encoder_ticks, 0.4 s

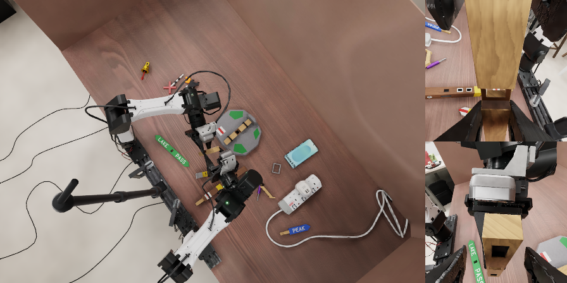R joints 13 73 65 -41 -64 -31, 252 -35 299, 9 94 -34, 95 -18 -25, 50. L joints -21 98 78 -68 68 71, 241 -4 232, -30 -87 -38, -94 20 28, 22. Camera 181 -132 1406, 8 12 -99, 81 -58 0
2197,2878,2788,1587,1321,1694,50,1805,3167,2937,1270,2818,2851,22

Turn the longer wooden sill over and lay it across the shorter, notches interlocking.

2204,2876,2765,1607,1337,1722,50,1805,3167,2937,1270,2818,2851,11
